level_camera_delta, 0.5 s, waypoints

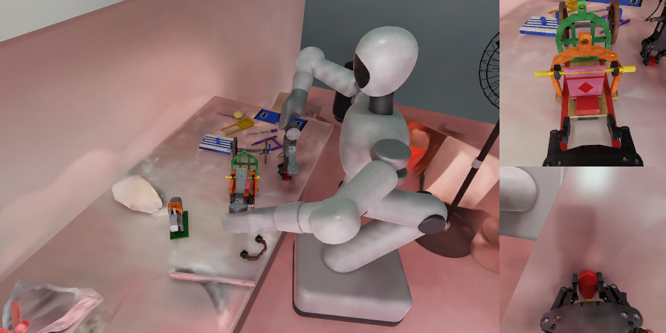R 174 1000 1061, 1 100 -6, -99 0 -11, 26. L -32 926 863, 3 51 86, 100 0 -4, 55. Camera 1016, 0 66 75, 100 0 0

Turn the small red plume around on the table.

R500501501500500500515 L500500500500500500499
